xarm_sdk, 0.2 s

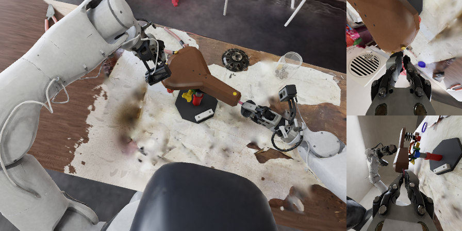R 462 -148 217, 38 92 -4, 14 -10 -98, 3. L 546 158 270, 28 -37 -88, -40 79 -46, 0. Camera 159 27 868, 31 7 -95, 22 -98 0
right.set_servo_cartesian([461.7, -148.2, 217.1, -92.4, -9.8, -21.9])
right.set_gripper_position(23)
left.set_servo_cartesian([546.5, 158.0, 269.9, -152.5, 4.1, -150.8])
left.set_gripper_position(0)

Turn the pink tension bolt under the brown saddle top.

right.set_servo_cartesian([461.8, -148.3, 217.3, -93.0, -35.0, -20.7])
right.set_gripper_position(0)
left.set_servo_cartesian([546.5, 158.0, 269.7, -152.5, 4.2, -150.7])
